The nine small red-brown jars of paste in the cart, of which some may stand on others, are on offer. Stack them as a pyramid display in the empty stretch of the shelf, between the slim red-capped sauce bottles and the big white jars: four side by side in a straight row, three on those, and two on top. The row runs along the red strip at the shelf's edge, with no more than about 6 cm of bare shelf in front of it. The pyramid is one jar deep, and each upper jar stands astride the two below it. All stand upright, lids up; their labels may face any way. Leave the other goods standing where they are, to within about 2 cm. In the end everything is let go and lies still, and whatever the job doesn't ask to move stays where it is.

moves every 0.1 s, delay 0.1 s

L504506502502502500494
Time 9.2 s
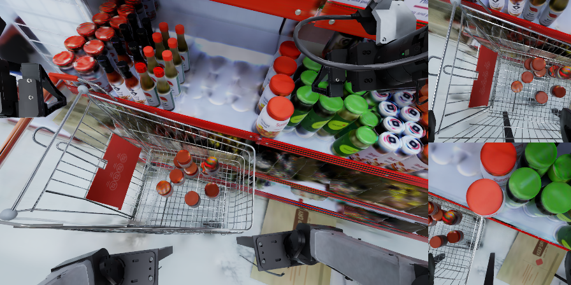C563 R557566316494588547599499513098 L424564298495586550600501508098

L508511503503504500494
L513522506505507499500
L516526509508510499500
L518531512509511499500
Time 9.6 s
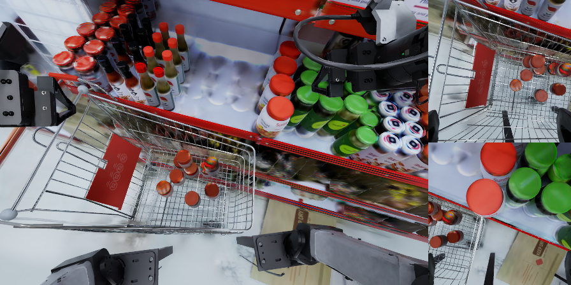C563 R557566316494588547599499513098 L426571298497587549600501505093

L518530516510512499500
L517528519511511499500
L516528520512511499500
L517528520512511499500
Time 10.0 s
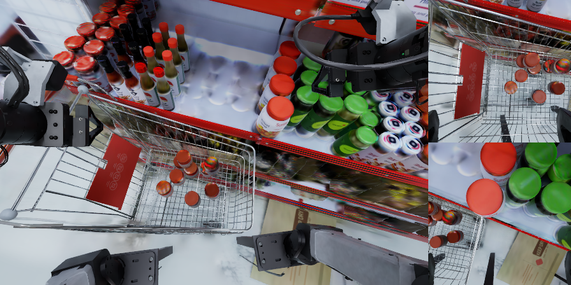C563 R557566316494588547599499513098 L431585299503586552600499496093

L518528520513512499500
L514516518512510500500
L513516518511509499500
L514517518511510499500
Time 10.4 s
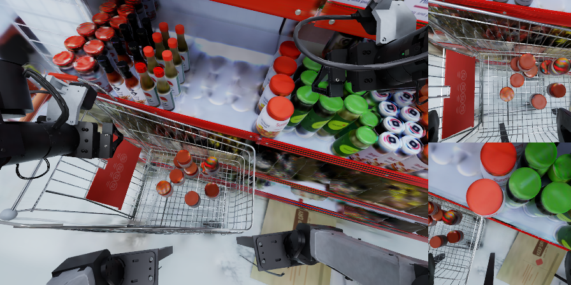C563 R557566316494588547599499513098 L435597301508583554599497489093

L517527517510511498500
L515521514509510499500
L515520515509509499500
L515523517509509498500
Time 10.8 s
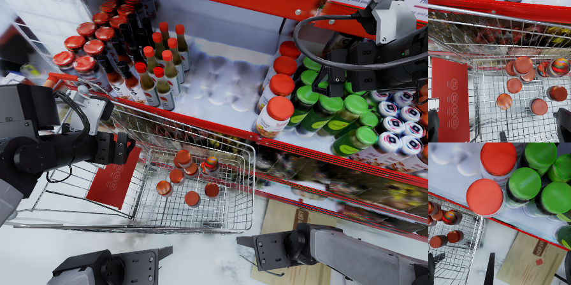C563 R557566316494588547599499513098 L438608304514580558598497481093

L516532516507510497500
L513526514506509498500
L515523515508509498500
L517523517510510498500
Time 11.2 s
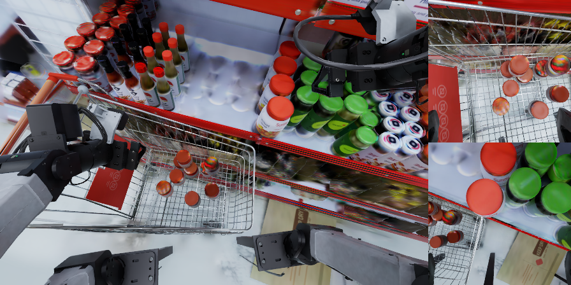C563 R557566316494588547599499513098 L441619306518580557597495476093

L519531516509511497500
L516524514508510497500
L516521516510510497500
L517520518512510497500
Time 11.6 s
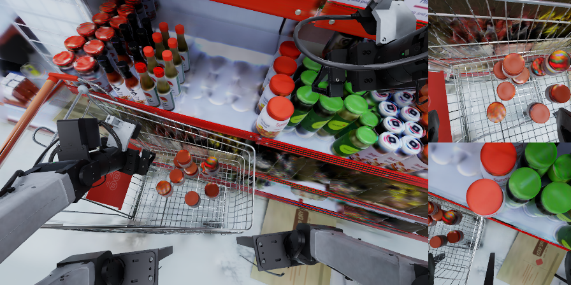C563 R557566316494588547599499513098 L446632308525578558595493468093

L519528517511511497500
L517522514510510498500
L517519517511510497500
L517519520513510497500
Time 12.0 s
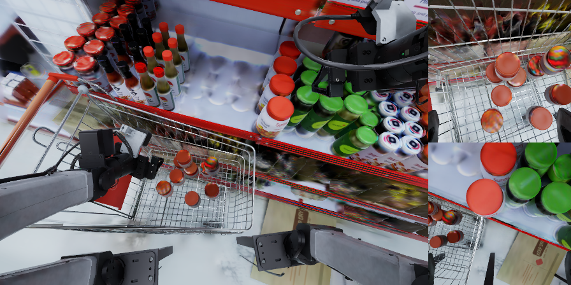C563 R557566316494588547599499513098 L450643309531576558592492462093

L519528518511511496500
L517520513510509497500
L517515520512509497500
L518514527515510497500
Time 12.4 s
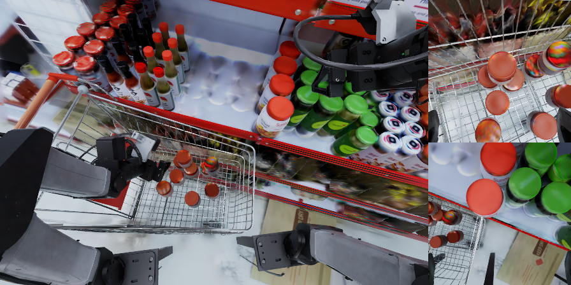C563 R557566316494588547599499513098 L453655311536574557589490456093

L519523530514511496500
L515514525512509497500
L516511523513508497500
L517514521512508497500
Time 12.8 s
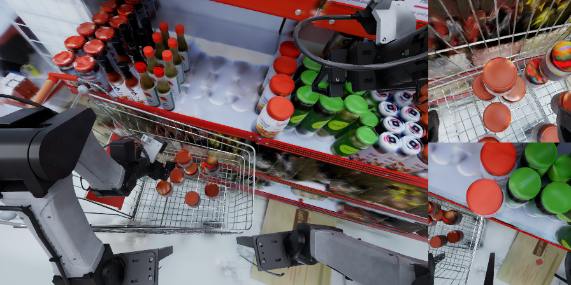C563 R557566316494588547599499513098 L457665316541569559586491450093

L519528518509509496500
L519532514506508496500
L517525514507506496500
L516518514507505497500
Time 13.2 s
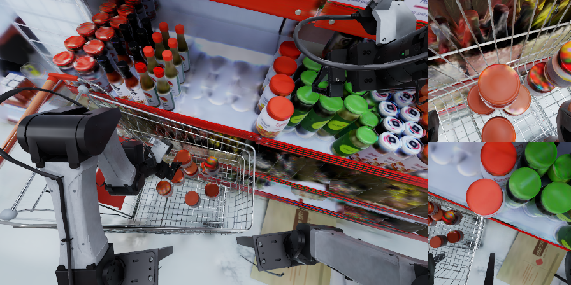C563 R557566316494588547599499513098 L461674320545566560584492446093

L512510510506504497500
L510508508504503497500
L508508506502502497500
L509511505501502497500
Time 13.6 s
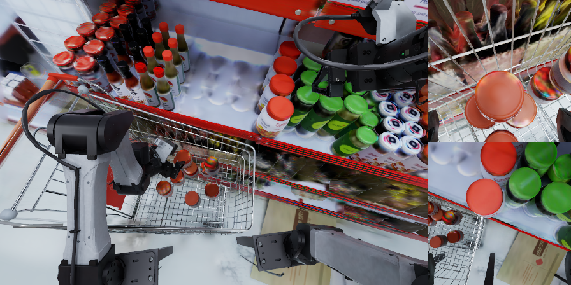C563 R557566316494588547599499513098 L464680324548563562582494443093

L508512502500502497500
L507511501
L506507500
L506506500
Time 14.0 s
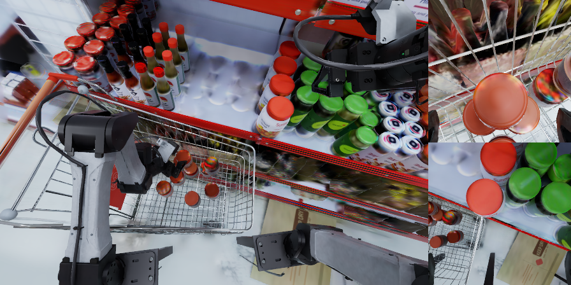C563 R557566316494588547599499513098 L465683325548562562582494443093

L506507500
L506510500500501499500
L505509500
L505506499
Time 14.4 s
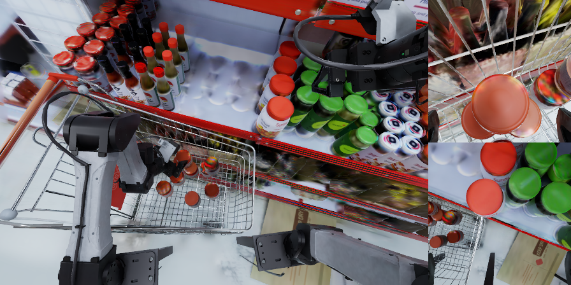C563 R557566316494588547599499513098 L466685326549562562581494442093

L503503500
L502503499
L501503499
L501503499
L502503499
L501503499
L501503499
L501503499
L501503499
L501503499
L501503499
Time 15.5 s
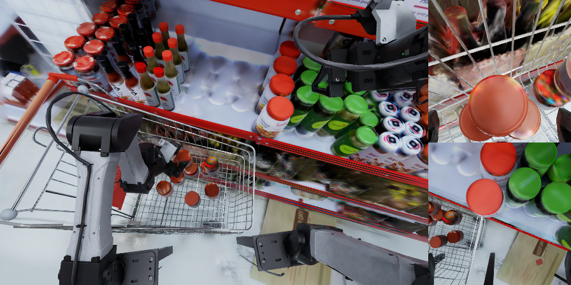C563 R557566316494588547599499513098 L466685326549562562581494442093

L501502499
hold
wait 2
L502503502
L503506504500499500500
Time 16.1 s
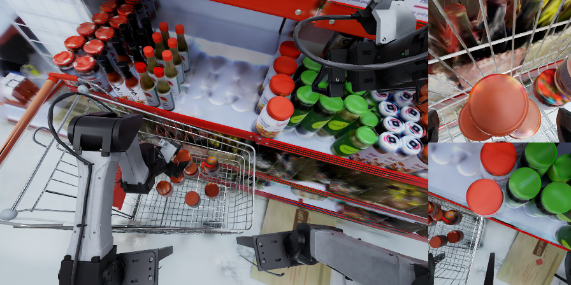C563 R557566316494588547599499513098 L466686326549562562581493442093

L505512506
L507516507
L507520508
L507521508
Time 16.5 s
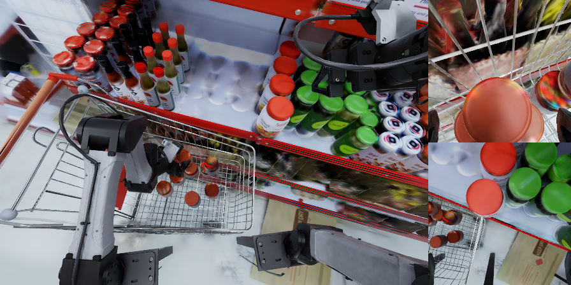C563 R557566316494588547599499513098 L468690328550561562581493442093

L506521508
L505520507
L503517506
L502513504
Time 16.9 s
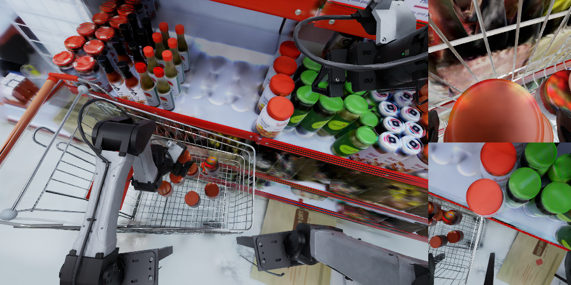C563 R557566316494588547599499513098 L471697330549561562581493442093

L501507502499499500460
L500503501500499500460
L500501501500499501466
L499501501500499501478
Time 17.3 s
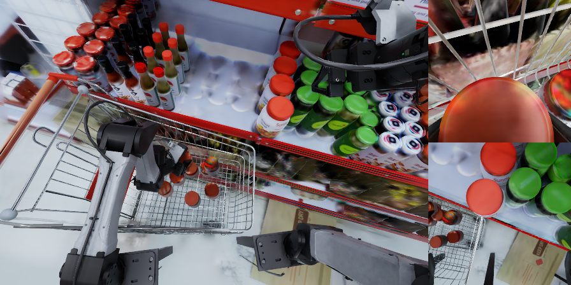C563 R557566316494588547599499513098 L471700331549561562581493442063

L499501501500499501478
L499501501500499501478
L499486503502500500490
L499470506504501499490
L504454504506504499490
L511438506508506499490
